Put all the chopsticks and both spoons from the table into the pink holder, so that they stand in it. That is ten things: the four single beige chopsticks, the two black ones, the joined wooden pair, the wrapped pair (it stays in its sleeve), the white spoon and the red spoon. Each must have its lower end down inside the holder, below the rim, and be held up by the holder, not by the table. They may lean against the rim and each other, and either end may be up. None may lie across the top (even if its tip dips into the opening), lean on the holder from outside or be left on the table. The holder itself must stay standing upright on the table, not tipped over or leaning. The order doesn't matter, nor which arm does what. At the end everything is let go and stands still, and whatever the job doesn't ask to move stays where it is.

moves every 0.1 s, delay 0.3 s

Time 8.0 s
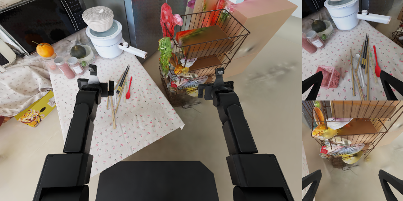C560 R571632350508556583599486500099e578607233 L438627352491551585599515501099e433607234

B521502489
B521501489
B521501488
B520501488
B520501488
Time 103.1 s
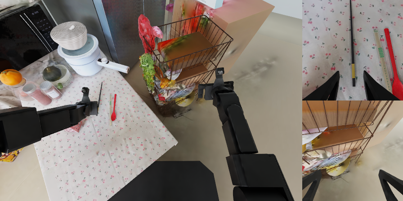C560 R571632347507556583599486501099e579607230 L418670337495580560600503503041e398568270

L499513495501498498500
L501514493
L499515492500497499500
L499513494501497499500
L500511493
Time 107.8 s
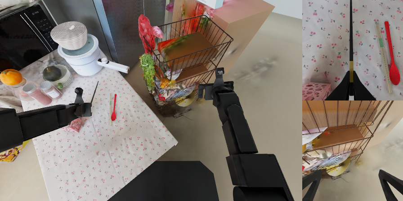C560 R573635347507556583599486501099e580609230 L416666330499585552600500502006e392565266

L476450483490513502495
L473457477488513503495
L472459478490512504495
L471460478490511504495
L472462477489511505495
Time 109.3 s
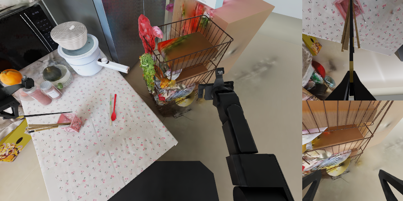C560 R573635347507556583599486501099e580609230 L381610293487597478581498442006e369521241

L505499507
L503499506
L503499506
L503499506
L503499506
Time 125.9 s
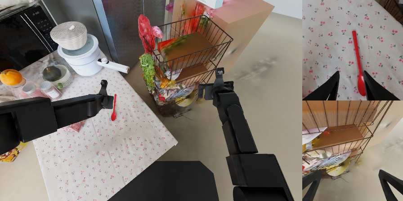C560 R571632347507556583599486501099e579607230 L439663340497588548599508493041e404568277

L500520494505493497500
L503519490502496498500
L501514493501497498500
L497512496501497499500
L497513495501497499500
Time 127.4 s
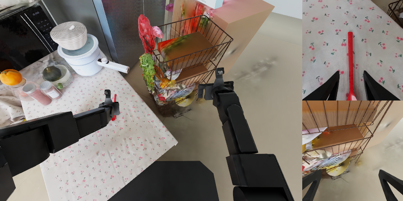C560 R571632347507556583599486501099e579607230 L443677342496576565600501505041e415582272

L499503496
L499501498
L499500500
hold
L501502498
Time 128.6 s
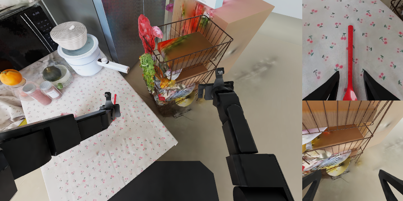C560 R571632347507556583599486501099e579607230 L444679340495576564600500508041e416584271

L501505500
L501505499
L501505499
L501505499
L500505500
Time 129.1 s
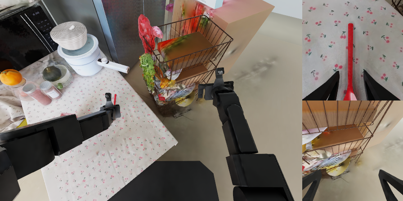C560 R571632347507556583599486501099e579607230 L444681340495576564600500508041e418585271

L500505500
L500500500
hold
hold
hold
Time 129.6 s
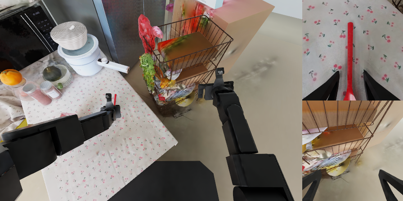C560 R573635347507556583599486501099e580609230 L446684340495576565600500508041e420587271

L501499501500501500460
L500500500500500500460
L499499501501500500473
L499499501501500500489
L499500500500500500489
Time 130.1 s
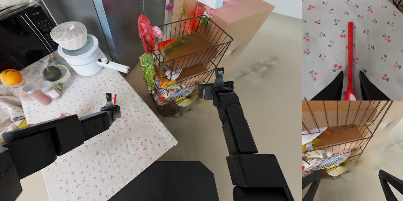C560 R573635347507556583599486501099e580609230 L445684339495576565600500508028e420587271

L498500500500500500489
L498490500
L498481499499501500490
L493467497495504498490
L486460495490506498490
L477451496489509499490
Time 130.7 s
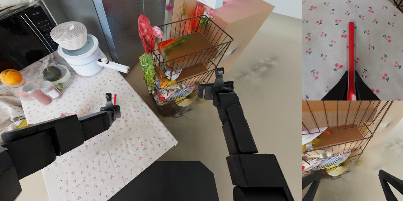C560 R573635347507556583599486501099e580609230 L445683339494577564600501509012e418586271

L474449494489511500490
L471455486488513500490
L468461482488514500490e460458488
L464464482488514502490e465461485
L461466481488513503490
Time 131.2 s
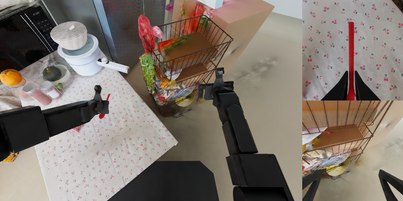C560 R573635347507556583599486501099e580609230 L437668333500588547600500499012e401572270

L464468488492511503490
L467473489493510504490
L473481487492509504490
L474481487492509503490
L471479487492510504490
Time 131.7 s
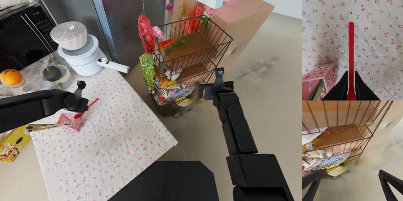C560 R573635347507556583599486501099e580609230 L419651322507597521597498474012e384552264

L468481489494508505490
L467482489493507506490
L467482487491509507490
L471484491494507506490
L468485493494504507490
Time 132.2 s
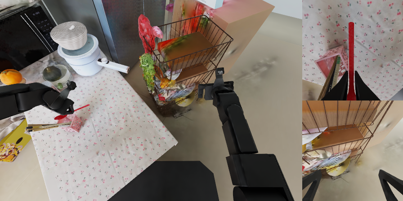C560 R573635347507556583599486501099e580609230 L408644313505600504591497458012e379543260

L470486490492505507490
L472486493493505507490
L478490497497502505490
L477489495494503507490e497497496
L473485489488506510490e499496499
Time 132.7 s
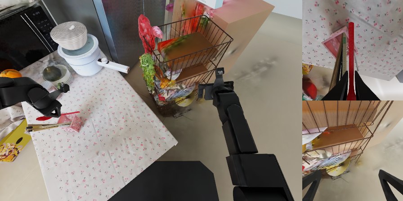C560 R573635347507556583599486501099e580609230 L399638307497599489584497446012e377537259

L478486497490502510490
L484489500491501510490
L493494504495501506490
L501500507
L502500506
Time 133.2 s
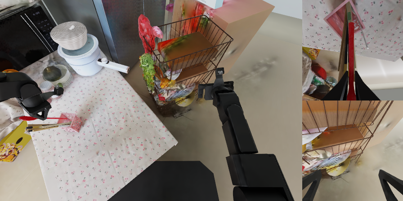C560 R573635347507556583599486501099e580609230 L389632301483595473580497440011e376535259

L499499504
L499499504
L499499504
L500499504
L501500502
hold
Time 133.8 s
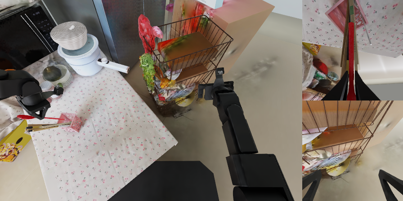C560 R573635347507556583599486501099e580609230 L387631301478592469580499440011e377535260

hold
hold
L504510505497500502490
L508521509493500505490
L512532513492500506490
L512536511492500506490
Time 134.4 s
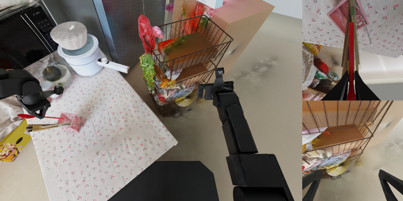C560 R573635347507556583599486501099e580609230 L387631302478592469580499440011e377535261

L503525502494499505490e523515525
L498524497494499504490e521512521
L496522501494499505490
L499521509498498504490
L505522504498499502490
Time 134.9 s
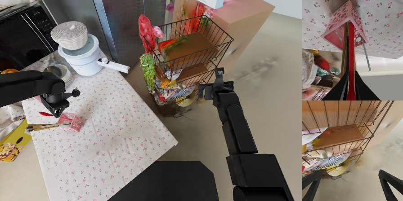C560 R573635347507556583599486501099e580609230 L394644307469586458579498438011e390546276

L499515495498499501514
L495509491498498501511
L496504491498498500509e502497504
L496503492e503495505
L496490501
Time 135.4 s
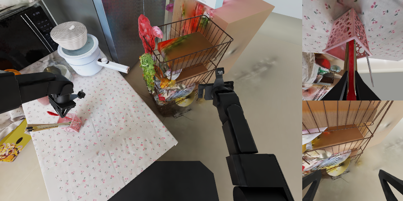C560 R573635347507556583599486501099e580609230 L394650311466583456579500439012e398551283

L504480509
L508466511
L510456510
L508454509e487463500
L509458508e492464502
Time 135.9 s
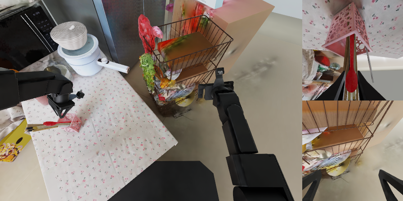C560 R571632347507556583599486501099e579607230 L393644311465581454580500439021e397545284

L503476500
L500496492
L495504487
L495504487
L495504488
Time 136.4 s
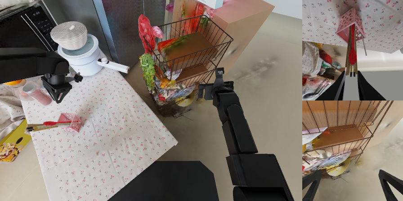C560 R573635347507556583599486501099e580609230 L399628319466584457579501439021e395534285

L495504488
L496504491
L499503495
L501503497
L501502498
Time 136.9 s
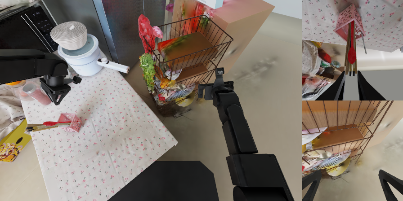C560 R573635347507556583599486501099e580609230 L398628317466583455580500440021e394534285

L501501498
hold
hold
hold
hold
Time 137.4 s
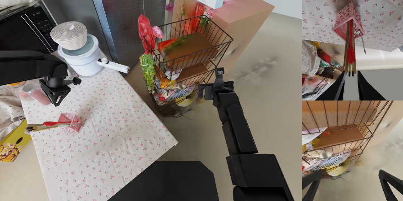C560 R573635347507556583599486501099e580609230 L398629316466582454580499440021e394534284

hold
hold
hold
hold
hold
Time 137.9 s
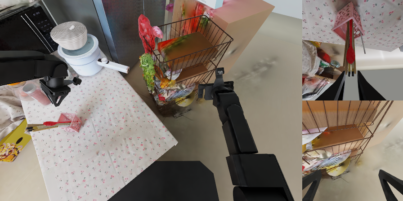C560 R573635347507556583599486501099e580609230 L398629316466582454580499440021e394534284

hold
hold
hold
hold
hold
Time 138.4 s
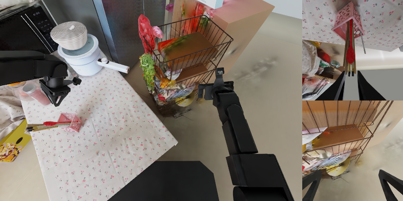C560 R573635347507556583599486501099e580609230 L398629316466582454580499440021e394534284

done
